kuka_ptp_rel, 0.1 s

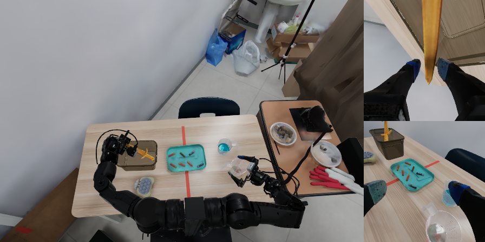R joints -20 78 -25 79 32 31 55, 253 -240 223, 62 76 -20, 78 -62 8, 93. L joints -71 -57 79 53 53 -37 -43, 406 333 194, 42 -10 -90, -74 53 -41, 27. Camera -109 45 1244, 53 -2 -85, -4 -100 0

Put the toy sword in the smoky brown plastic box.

L: PTP_REL {A1 1.26, A2 2.89, A3 1.06, A4 -3.95, A5 0.88, A6 1.71, A7 0.03}
L: GRIP(0.0)
